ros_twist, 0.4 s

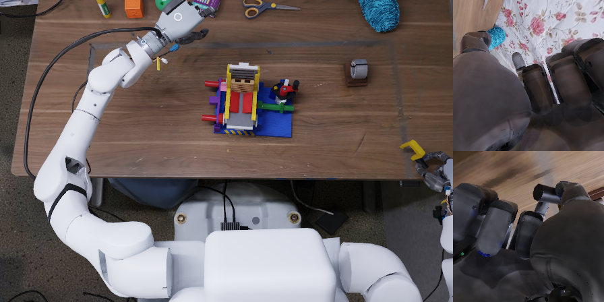R 308 -535 69, 48 40 -78, -59 81 5, 16, tips -54 -156 227, -53 -178 227, -25 -142 130, -7 -151 124, 12 -154 121. L 673 89 262, 55 -38 -74, 62 -41 67, 36, tips -55 142 227, -56 189 228, -20 146 129, -1 148 123, 18 153 118. Camera -14 54 1279, 29 -1 -96, -2 -100 0

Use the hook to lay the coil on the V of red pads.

right_twist: {linear: {x: 0.069, y: 0.062, z: 0.034}, angular: {x: -0.04, y: 0.14, z: 0.40}}
right_gripper: {position: 0.000}
right_thumb: {thumb_x: 0.000, thumb_y: 0.000, thumb_z: 0.000}
right_index: {index_x: 0.000, index_y: 0.000, index_z: 0.000}
right_middle: {middle_x: 0.000, middle_y: 0.000, middle_z: 0.000}
right_ring: {ring_x: 0.000, ring_y: 0.000, ring_z: 0.000}
right_little: {little_x: 0.000, little_y: 0.000, little_z: 0.000}
left_twist: {linear: {x: 0.000, y: 0.000, z: 0.000}, angular: {x: 0.00, y: 0.00, z: 0.00}}
left_gripper: {position: 0.038}
left_thumb: {thumb_x: 0.000, thumb_y: 0.000, thumb_z: 0.000}
left_index: {index_x: 0.000, index_y: 0.000, index_z: 0.000}
left_middle: {middle_x: 0.000, middle_y: 0.000, middle_z: 0.000}
left_ring: {ring_x: 0.000, ring_y: 0.000, ring_z: 0.000}
left_little: {little_x: 0.000, little_y: 0.000, little_z: 0.000}
